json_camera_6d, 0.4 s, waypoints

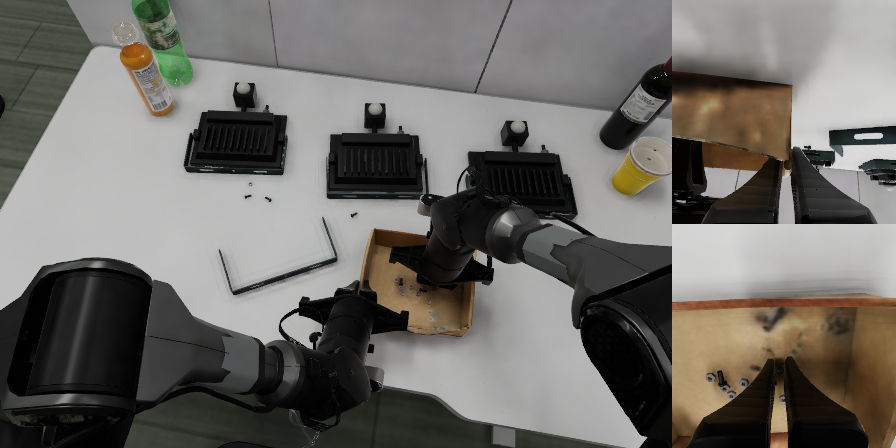R 149 89 727, 0 45 89, 97 23 -11, 6. L 36 98 685, 18 -32 93, -98 -12 15, 6. Camera 705, 0 -45 -89
{"right": {"position": [0.149, 0.089, 0.727], "rotation": [0.257, -0.864, 0.434, 0.966, 0.230, -0.113], "gripper": 0.006}, "left": {"position": [0.036, 0.098, 0.685], "rotation": [-0.061, 0.939, 0.338, -0.981, -0.118, 0.152], "gripper": 0.006}}

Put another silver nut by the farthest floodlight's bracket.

{"right": {"position": [0.150, 0.074, 0.688], "rotation": [0.245, -0.866, 0.437, 0.969, 0.219, -0.111], "gripper": 0.001}, "left": {"position": [0.034, 0.098, 0.686], "rotation": [-0.051, 0.940, 0.338, -0.982, -0.110, 0.156], "gripper": 0.002}}
